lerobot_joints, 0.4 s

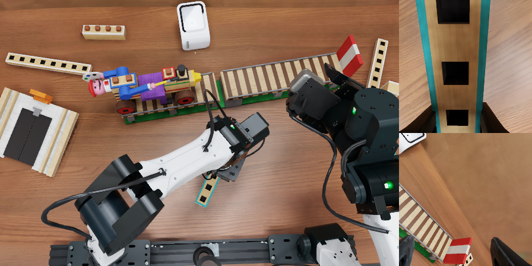R joints 8 51 58 -33 0 -54, 310 -206 340, 91 11 -41, 40 -53 75, 57. L joints -53 109 76 -59 -1 -27, 202 -27 74, 0 1 -100, -46 -89 -1, 31. Camera 22 33 910, 31 -2 -95, -3 -100 1
{"right_j1.pos": 8.3, "right_j2.pos": 50.9, "right_j3.pos": 57.9, "right_j4.pos": -33.0, "right_j5.pos": 0.3, "right_j6.pos": -53.8, "right_grip.pos": 55, "left_j1.pos": -53.0, "left_j2.pos": 108.9, "left_j3.pos": 75.9, "left_j4.pos": -58.6, "left_j5.pos": -1.0, "left_j6.pos": -27.1, "left_grip.pos": 30}

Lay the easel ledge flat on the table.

{"right_j1.pos": 8.1, "right_j2.pos": 50.2, "right_j3.pos": 59.6, "right_j4.pos": -33.4, "right_j5.pos": -0.3, "right_j6.pos": -54.4, "right_grip.pos": 56, "left_j1.pos": -54.3, "left_j2.pos": 119.2, "left_j3.pos": 90.4, "left_j4.pos": -61.7, "left_j5.pos": -0.2, "left_j6.pos": -50.2, "left_grip.pos": 0}
